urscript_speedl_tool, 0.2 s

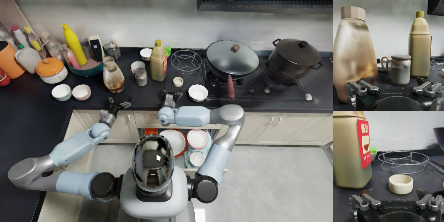R 72 933 816, 17 27 95, 98 1 -18, 93. L -236 894 725, 30 5 95, 95 0 -30, 99. Camera 980, 2 83 55, 100 -3 0

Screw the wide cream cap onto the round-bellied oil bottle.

speedl(in_tool([-0.010, 0.013, 0.007, -0.19, 0.04, 0.03]), a=5) # right
rq_move(29) # right
speedl(in_tool([0.038, -0.054, -0.041, -0.06, 0.11, -0.01]), a=5) # left
rq_move(8) # left
